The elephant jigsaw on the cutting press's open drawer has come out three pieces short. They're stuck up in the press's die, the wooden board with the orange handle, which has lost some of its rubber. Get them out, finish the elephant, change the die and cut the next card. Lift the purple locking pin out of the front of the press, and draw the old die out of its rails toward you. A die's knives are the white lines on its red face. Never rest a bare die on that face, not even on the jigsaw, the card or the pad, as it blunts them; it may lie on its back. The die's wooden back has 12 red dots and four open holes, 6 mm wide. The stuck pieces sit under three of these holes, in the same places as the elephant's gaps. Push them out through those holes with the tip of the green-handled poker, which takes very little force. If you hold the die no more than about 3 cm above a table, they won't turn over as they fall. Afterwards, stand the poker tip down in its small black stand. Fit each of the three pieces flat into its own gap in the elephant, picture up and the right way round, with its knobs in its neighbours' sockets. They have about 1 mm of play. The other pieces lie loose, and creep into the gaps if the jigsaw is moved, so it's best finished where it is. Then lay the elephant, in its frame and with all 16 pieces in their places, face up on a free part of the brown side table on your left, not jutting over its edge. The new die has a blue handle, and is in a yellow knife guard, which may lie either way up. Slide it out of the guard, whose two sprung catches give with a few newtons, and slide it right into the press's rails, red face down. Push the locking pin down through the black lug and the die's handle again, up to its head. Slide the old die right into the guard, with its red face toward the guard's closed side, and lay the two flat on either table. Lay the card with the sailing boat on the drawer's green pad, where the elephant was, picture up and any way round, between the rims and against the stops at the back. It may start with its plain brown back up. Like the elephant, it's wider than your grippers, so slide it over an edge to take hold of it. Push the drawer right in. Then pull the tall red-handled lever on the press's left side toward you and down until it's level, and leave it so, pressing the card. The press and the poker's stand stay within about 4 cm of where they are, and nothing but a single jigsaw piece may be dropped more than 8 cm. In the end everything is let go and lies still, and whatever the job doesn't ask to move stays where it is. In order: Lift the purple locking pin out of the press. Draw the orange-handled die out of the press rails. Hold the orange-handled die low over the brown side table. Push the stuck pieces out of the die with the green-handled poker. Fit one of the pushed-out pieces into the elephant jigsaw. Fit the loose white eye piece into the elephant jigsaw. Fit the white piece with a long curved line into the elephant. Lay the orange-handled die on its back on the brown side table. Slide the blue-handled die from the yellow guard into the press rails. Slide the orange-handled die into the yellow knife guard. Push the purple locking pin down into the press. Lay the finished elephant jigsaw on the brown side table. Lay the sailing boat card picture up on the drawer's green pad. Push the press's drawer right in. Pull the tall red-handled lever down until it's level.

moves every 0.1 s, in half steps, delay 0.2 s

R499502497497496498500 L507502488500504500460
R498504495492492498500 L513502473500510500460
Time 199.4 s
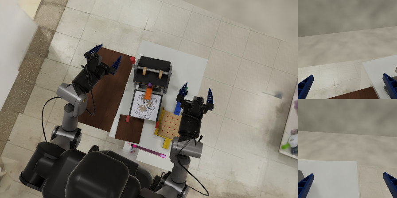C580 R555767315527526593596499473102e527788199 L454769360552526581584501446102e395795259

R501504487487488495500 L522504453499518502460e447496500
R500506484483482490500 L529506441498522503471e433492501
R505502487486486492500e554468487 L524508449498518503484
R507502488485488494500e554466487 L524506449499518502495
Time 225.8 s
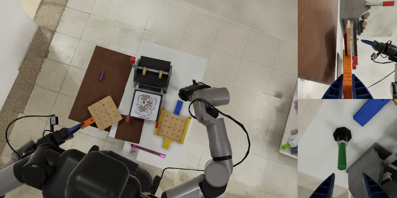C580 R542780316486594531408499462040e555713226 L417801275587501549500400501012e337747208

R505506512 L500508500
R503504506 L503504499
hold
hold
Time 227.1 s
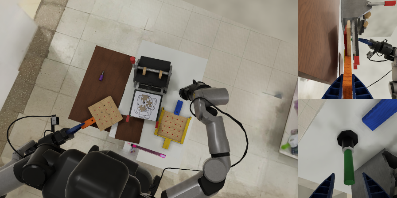C580 R544789318486594532408500461040e555717228 L417802275587500549500400500012e337749208

R501508498498498499460
R501504498498498499460
R500502500500500500476
R500502500500500500486
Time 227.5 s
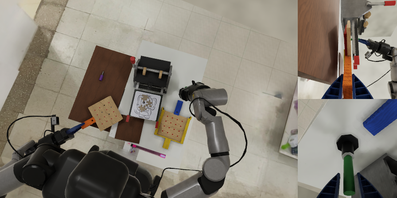C580 R544792318486594531408500460015e555718228 L417802275587500549500400500012e337749208

R501500498500500500486
R501500498500500500486
R501494498
R498488499
R500474500
R500462500
R501456503
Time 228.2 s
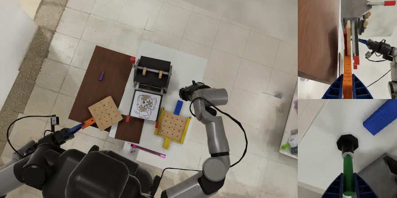C580 R543790318486594531409499460015e555717228 L417802275587500549500400500012e337749208

R501454503
R502466501
R503476502
R502488501
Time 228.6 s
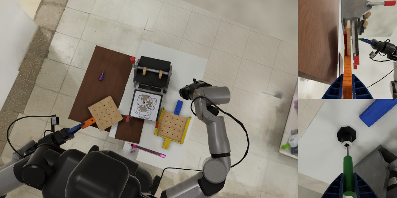C580 R543782318486594531409499459015e554714228 L417802275587500549500400500012e337749208

R502494501
hold
hold
R498484495
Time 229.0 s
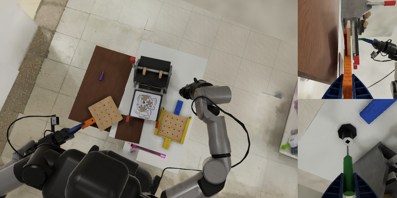C580 R543781318486594531408500460015e554713228 L417802275587500549500400500012e337749208

R495472488
R482456476501496498490
R472450464501492498490
R478460474500492500490
R472476468500486500490
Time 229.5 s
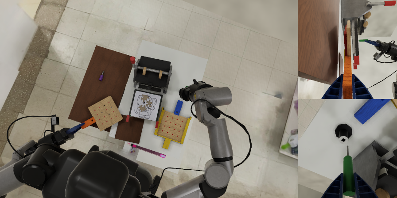C580 R540773313485594531409500458015e556710224 L417802275587500549500400500012e337749208

R457482458500480500490
R456484457500480500490
R450488462501480498490
R441492467501478498490
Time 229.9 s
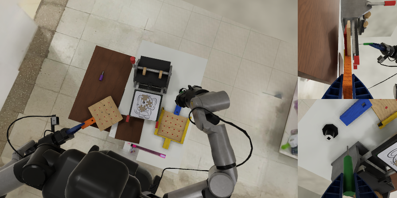C580 R533769305482594529415499447015e557707219 L417802275587500549500400500012e337749208

R441494471502480501490
R438496483502482501490
R431498491500484500490
R427498495500484500490
